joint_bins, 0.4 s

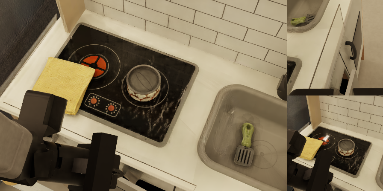R joints 13 102 17 13 50 85, 234 -53 49, 36 -71 -60, -93 -27 -24, 0. Camera 92 -169 675, 43 19 -88, 41 -91 0

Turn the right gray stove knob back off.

115 140 119 166 123 107 0
